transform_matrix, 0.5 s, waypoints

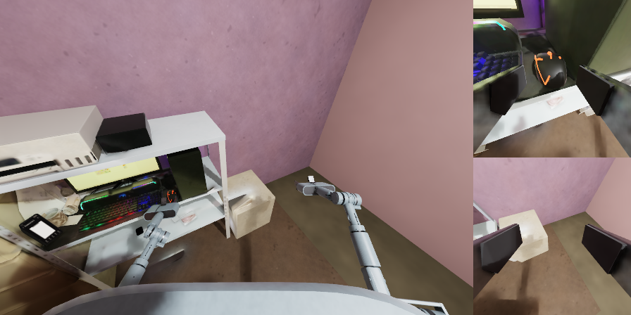R 662 -408 155, 81 0 -59, 2 -100 2, 88. L 618 409 53, 88 13 -47, 15 -99 1, 71. Base. Camera 22 -2 846, 79 0 -61, 0 -100 0
right matrix: 0.586 0.022 0.810 0.662 0.032 -0.999 0.004 -0.408 0.810 0.024 -0.586 0.155; gripper: 0.088
left matrix: 0.460 0.146 0.876 0.618 0.075 -0.989 0.125 0.409 0.885 0.008 -0.466 0.053; gripper: 0.071
base: 0.000 0.000 0.000

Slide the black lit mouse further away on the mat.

right matrix: 0.586 0.022 0.810 0.662 0.031 -1.000 0.004 -0.408 0.810 0.023 -0.586 0.155
left matrix: 0.445 0.158 0.882 0.641 0.076 -0.987 0.139 0.414 0.892 0.005 -0.451 0.028; gripper: 0.070
